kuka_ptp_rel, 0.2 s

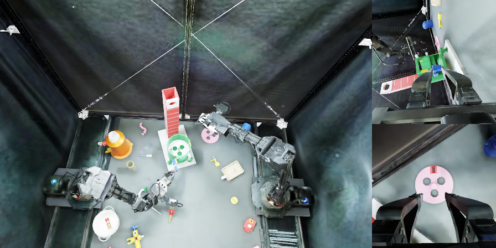R joints -41 19 1 -15 67 87, 328 -159 103, 23 -13 -96, -52 -85 -1, 34. L joints -15 27 37 108 71 -60, 91 30 85, 77 -62 -17, -7 19 -98, 22. Camera -207 7 1226, 44 -2 -90, 4 -100 4

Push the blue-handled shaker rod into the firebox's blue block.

R: GRIP(34.5)
L: PTP_REL {A1 0.90, A2 -0.31, A3 0.77, A4 1.32, A5 0.05, A6 -0.99}
L: GRIP(20.8)
